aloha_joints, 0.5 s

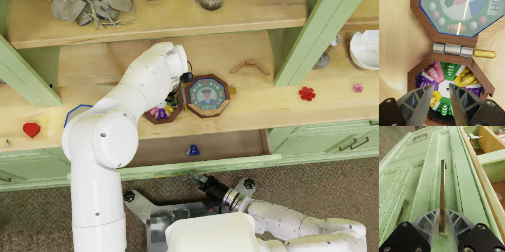R joints -85 -51 15 -72 -49 -4 -42, 313 -2 66, 62 76 -19, 30 0 95, 9. L joints -20 -92 59 -57 -79 34 -43, 572 59 269, 20 3 -98, -97 -16 -20, 22. Camera 89 35 1233, 34 -4 -94, -11 -99 0
[-0.355, -1.614, 1.035, -0.997, -1.384, 0.597, -0.744, 0.25, -1.491, -0.899, 0.262, -1.259, -0.860, -0.067, -0.725, 0.11]

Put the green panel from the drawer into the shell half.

[-0.394, -1.162, 0.789, -1.583, -1.851, 0.669, 0.230, 0.26, -1.319, -1.010, 0.303, -1.055, -0.811, -0.226, -0.655, 0.00]
